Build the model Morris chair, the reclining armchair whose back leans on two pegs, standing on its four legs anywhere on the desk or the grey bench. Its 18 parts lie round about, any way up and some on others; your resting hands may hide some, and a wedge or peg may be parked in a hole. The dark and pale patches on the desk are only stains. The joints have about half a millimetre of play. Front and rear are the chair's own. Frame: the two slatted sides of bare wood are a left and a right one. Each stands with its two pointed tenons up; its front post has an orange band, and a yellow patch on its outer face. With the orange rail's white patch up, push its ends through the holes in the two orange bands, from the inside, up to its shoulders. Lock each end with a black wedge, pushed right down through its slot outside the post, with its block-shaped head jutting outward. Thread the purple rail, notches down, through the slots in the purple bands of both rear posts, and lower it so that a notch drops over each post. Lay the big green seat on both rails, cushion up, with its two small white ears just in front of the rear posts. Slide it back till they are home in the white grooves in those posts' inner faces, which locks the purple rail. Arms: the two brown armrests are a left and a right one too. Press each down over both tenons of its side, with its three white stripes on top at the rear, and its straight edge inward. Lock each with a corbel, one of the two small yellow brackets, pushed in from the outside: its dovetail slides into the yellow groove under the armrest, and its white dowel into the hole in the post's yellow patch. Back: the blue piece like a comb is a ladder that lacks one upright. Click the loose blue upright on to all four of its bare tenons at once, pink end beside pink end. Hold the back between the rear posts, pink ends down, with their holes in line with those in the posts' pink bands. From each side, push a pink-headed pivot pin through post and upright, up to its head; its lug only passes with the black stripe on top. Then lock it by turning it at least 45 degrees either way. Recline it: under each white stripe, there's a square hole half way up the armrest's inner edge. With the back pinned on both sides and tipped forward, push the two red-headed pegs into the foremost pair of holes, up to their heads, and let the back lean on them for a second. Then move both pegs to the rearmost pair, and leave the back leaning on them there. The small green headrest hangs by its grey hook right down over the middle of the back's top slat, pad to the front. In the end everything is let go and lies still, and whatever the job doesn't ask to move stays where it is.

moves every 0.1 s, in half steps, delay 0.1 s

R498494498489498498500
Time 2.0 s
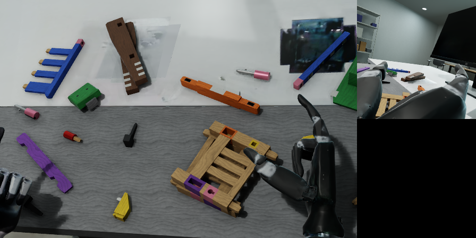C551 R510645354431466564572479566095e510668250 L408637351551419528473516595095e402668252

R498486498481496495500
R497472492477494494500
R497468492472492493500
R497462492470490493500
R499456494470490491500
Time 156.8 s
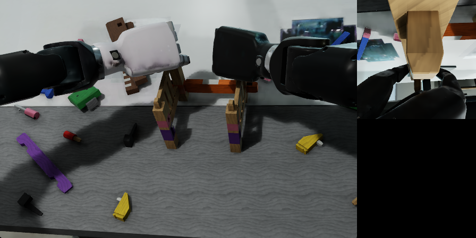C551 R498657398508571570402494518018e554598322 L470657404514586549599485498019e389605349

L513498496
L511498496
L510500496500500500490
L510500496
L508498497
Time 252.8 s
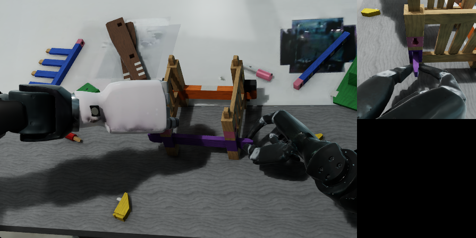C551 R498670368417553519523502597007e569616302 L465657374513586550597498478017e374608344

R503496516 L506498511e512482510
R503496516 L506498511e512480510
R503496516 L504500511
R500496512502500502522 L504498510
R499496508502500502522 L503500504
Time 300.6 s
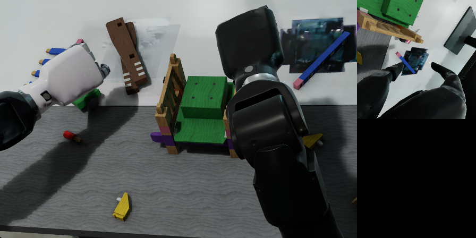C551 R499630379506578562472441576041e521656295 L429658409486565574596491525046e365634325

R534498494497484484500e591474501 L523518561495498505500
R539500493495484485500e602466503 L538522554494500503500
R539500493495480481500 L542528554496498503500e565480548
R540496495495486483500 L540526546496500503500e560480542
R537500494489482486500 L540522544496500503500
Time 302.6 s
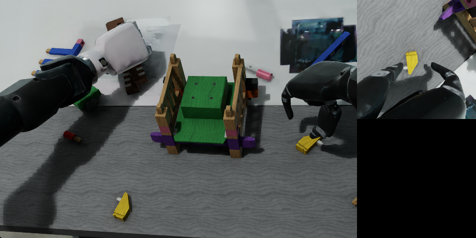C551 R521665369484599498444493582041e565631294 L443672432480570568596499529047e395627343

R499514504495502505500e503488508
R494516503493502507500e504486510
R501516506492504503500
R506508509496504503500
R501506508496504503500
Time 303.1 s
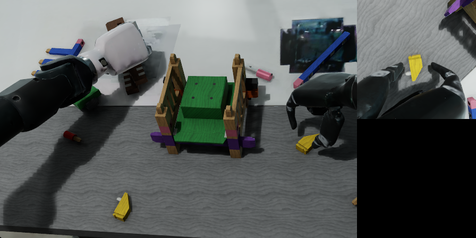C551 R521670369480597490447498585041e565631295 L443672432480570568596499529047e395627343

R497506505497504505500
R495508505497502505500e503488508
R495510505497502505500e504486510
R501504506
R503494508
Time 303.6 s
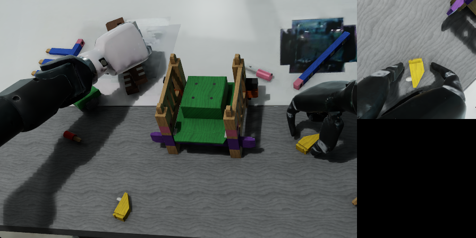C551 R521674368477596485448501586041e565630296 L443672432480570568596499529047e395627343

R501490508
R499490508
R499492508
R497492507
R499494504
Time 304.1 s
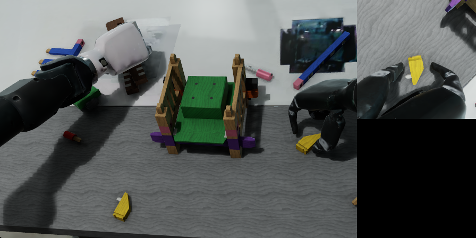C551 R521674369477596486449500586041e565629296 L443672432480570568596499529047e395627343

R500496502
hold
hold
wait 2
R500504500 L499504504
R500508498 L499508508
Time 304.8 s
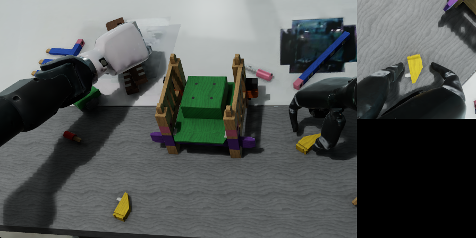C551 R522673370476596486449500586041e565629296 L443672432480570568596499529047e395627343

R499510496 L497512509
R499512494 L503512508502502502500
R499512494 L501512508
R499512494e506490501 L499510506
R497514494e507488503 L501508508
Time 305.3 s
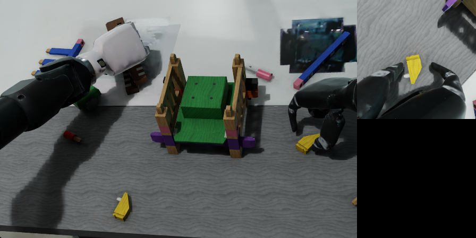C551 R521674369476596487449499586041e565629296 L441674435480570568596498529047e399627343

R503514495 L502508510
R502508500 L503506506
R500508500 L504502501
R500510498 L504500499
R500510498
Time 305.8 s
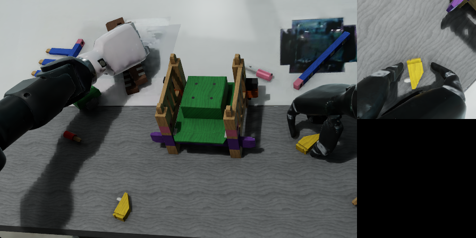C551 R521676369476596487449499586041e566628296 L441676436480570568595498530047e402626344

R500508498e505490503
R500508498e505488505
R502508498
R500500500500500500500
hold
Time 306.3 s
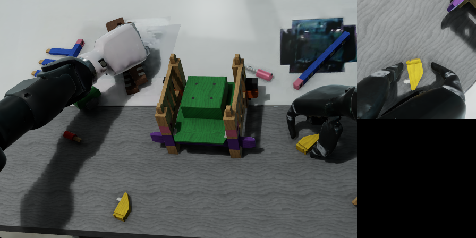C551 R521677369476596487449499586041e567627297 L441676436480570569596499529047e402626344

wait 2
R504506499500500498500 L496504499498500500500
R506510499 L491508497496498501500
R506508499 L492508499
R504512497498500498485 L494506499
R499516496498500498485 L496504499
R499514496498498498471 L500502498498500500460
R499510494500498498477 L500502498498500500460
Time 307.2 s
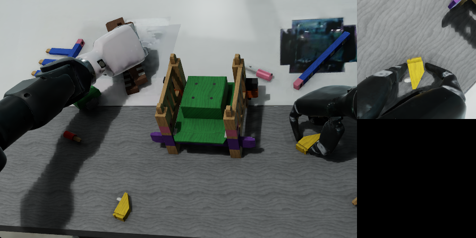C551 R521677369476596487450499586024e567627297 L440676436479570568595500530040e402626344

R499508494500500498483e504492501 L498502498498500498471
R501508494498500498483e504492501 L500502498498500500471
R503508493497498496483 L500502498500500500471
R503508495
R501508496
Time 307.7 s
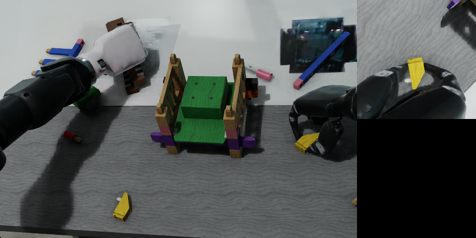C551 R521677369476596488449498586022e568626297 L440676436479570568596500529034e402626344

R501508496
R501506496
R501506494
R501506496
R501506496
R501504496
R504482499506496497490 L500482500
R506460501513494494490 L502462500
R511458504525490492490 L503448491499504496490
R516466509533488490490 L503444483501508496490
R513474506531486491490 L508444466503514495490
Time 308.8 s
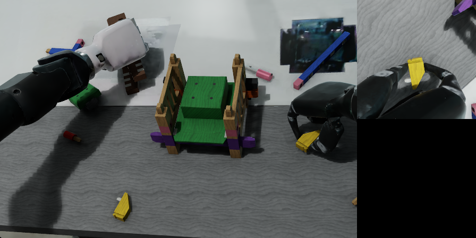C551 R522674368483598495444494582021e570624295 L442670434482571568596499527034e396625344

R509474507529486491490 L512450453503518495490
R507476507523490494490 L507466460501514496490e444478495
R507478507522492496490e519476491 L507468458502512498490e451472498
R508478509525490494490e521474490 L510462452502514502490
R514478510525490490490 L519452454504514499490
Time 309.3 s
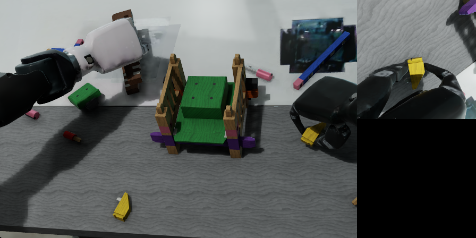C551 R523672368489599513435483574021e573622291 L446661423493571570599496515034e382621342

R511470514525490494490 L519454454504514499490
R508472513527488493490 L521458448502514500490
R506476509525490494490 L520462450502514500490e472466501
R505480505523490494490e515480491 L520464448502514500490e474464502
R507482505525488494490e515476493 L519462446502512502490
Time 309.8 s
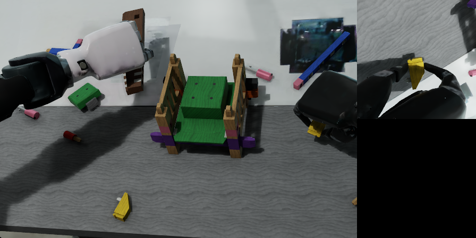C551 R525669369495595531427475563021e576620288 L452652409502570571600495502034e375616341

R512480508523488492490 L521464448502512502490
R513476514525490494490 L525470445502514502490
R513478516529490493490 L526476439500514502490
R510482512525492494490 L522484450500512502490e493472505
R511490506525490492490 L524482449501512504490e497468509
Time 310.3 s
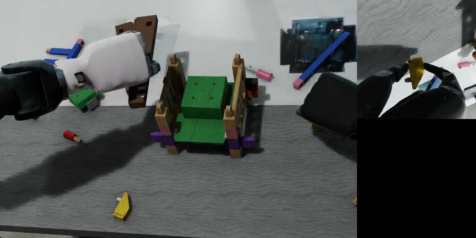C551 R527668370499587549418470550021e578618287 L458646395509570571600496491034e371612341

R510488509529486491490e507494493 L523474445503512506490
R507488507520492497490e506492497 L520474462502510502490
R507490507521490494490 L520488462500510500490
R502484512533484492490 L521500458498508502490
R502488510522492496490 L517500467500508500490
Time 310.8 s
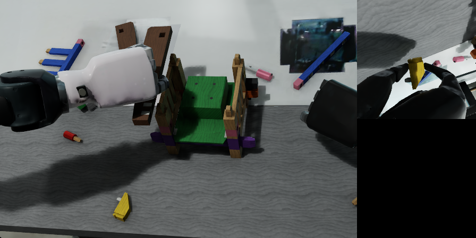C551 R530668371499575566412469535021e579618285 L463643384513570570599499483034e371608342

R505496505519492495490 L513508480
R503492508531484491490 L511518482500504500490e507500503
R505496507533484492490 L508514488e505496503
R507500507531484493490 L503506495
R506502509533484490490 L504494501
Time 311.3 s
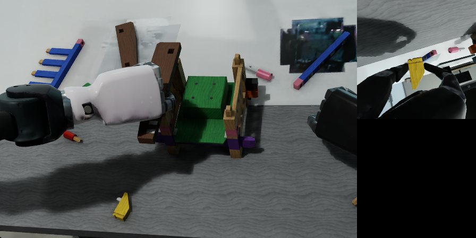C551 R532669372497558581406471517021e577622284 L465647379514571569598500480034e371609342

R506502509533484490490 L502494502
R504500510533484490490 L502494502
R504496513533486490490e472544503 L502494502
R502496514527488493490e470546501 L502494502
R502498512522492498490
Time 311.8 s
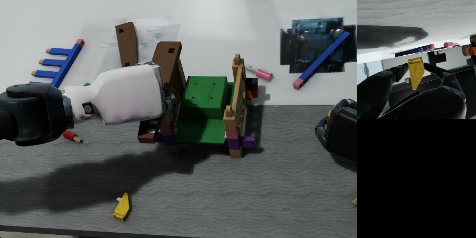C551 R535671373490536593402481497021e573629285 L465647379515571569598500479034e372608342

R499504506514494500490
R497504505508496501490
R495502505508496501490e478526500
R495502505508496501490e476528500
R497502505505500505490
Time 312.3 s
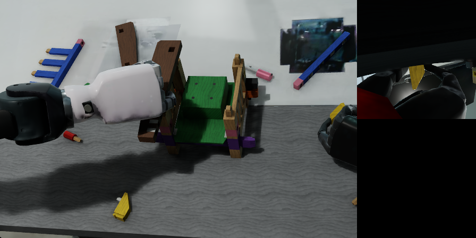C551 R536674374488528595402485492021e568635286 L465646379515571569598500479034e372608342

R494498501
R494490501
R496488503
R496488503
R496486503
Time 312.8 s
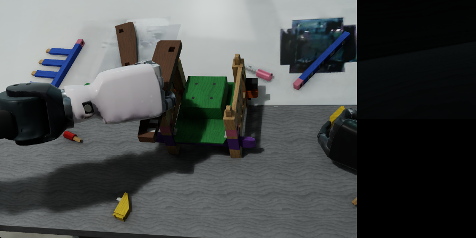C551 R536676374488528595402483492021e566637285 L465646379515571569598500479034e372608342

R498490502
R498494502
R500496502
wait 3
R499504496502498498490 L498502502
R499510494503498493490 L499504504502498500490
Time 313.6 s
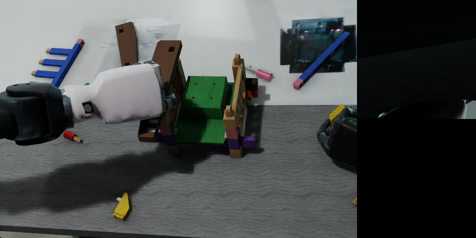C551 R535675374487526596402483491021e566637285 L465646379515571569598500479034e372608342

R499514492503500493490 L497506505
R499512492 L496508503
R501514494501500494490 L495508505498496500490
R501514496505498491490e486520492 L495510505
R502510498503500493490e486518492 L496510503
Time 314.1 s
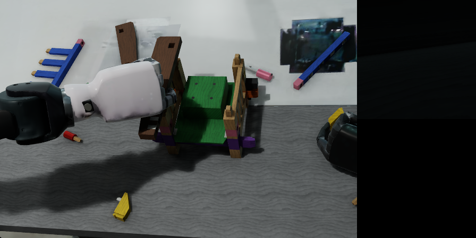C551 R535676373486523596401490488021e565638285 L465646380515569570598499480034e372608342

R500506500 L496508501
R499508496 L496506499
R500506498 L498506498
R502504498 L496508501
R502504498 L496506501
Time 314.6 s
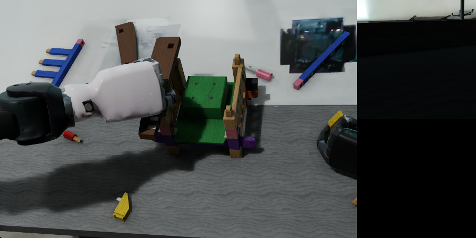C551 R535677373487522597401491489021e564640284 L465646380515570570598499480034e372609342

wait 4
L500502498
hold
L500502498
L499504496
L500506498
L500508500
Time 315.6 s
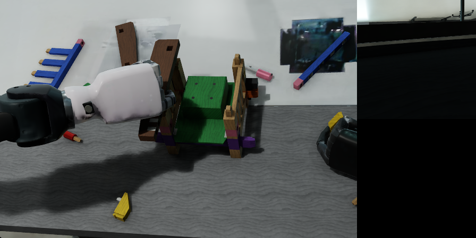C551 R535678373487523597401491489021e564640284 L465647380514570570598499481034e372609342

L500510500
L500512500
L500512498
L500514500499500504490
L498516500
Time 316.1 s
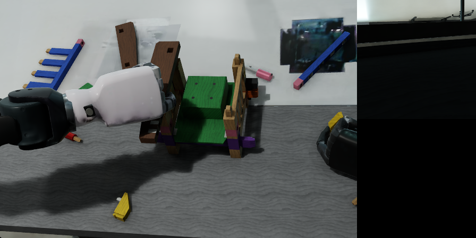C551 R535678373487523597401491489021e564640284 L465649380514570570598499481034e372611342

L498516500503498504490
L498514500
L500516498500500500490
L500514498
L498514500
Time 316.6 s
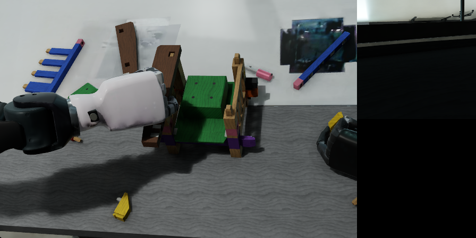C551 R535678373487523597401491489021e564640284 L465651380513569571598500482034e372612342

L500510500
L498508500
L498508498
L498508498
L498508498
L500508498
L500506500
L500504500
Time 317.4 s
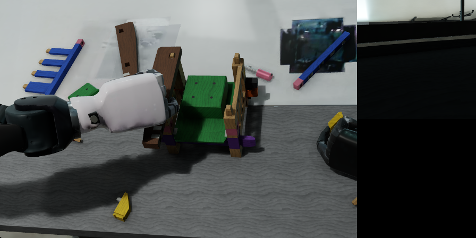C551 R535678373487523597401491489021e564640284 L465652380514569571598499482034e372613341

L500504498
R499498504497500507490 L500504500496500503490
R497494509492500512490 L502504500
R497496509495498507490 L502504502494500503490
R497498507 L500504500494500503490
R497500505 L500504500
R496500503 L500504498
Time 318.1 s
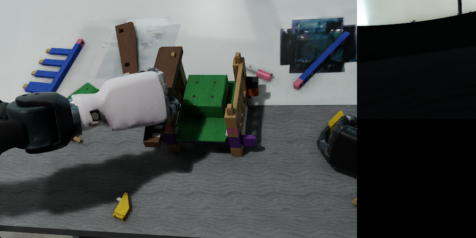C551 R535678373486526596401487489021e563640285 L465652380514570570598499482034e373612342

L498504498
Re493508497 L498504498
Re493508497 L498504498
R496498503 L498504498
R498504498 L500504498
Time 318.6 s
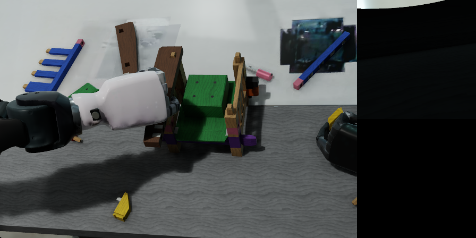C551 R535677374486524596402487489021e563641285 L465652380513571569598500481034e373612342

L498504498
L498504498
L498504498
L498504498
L498504498
L498504498
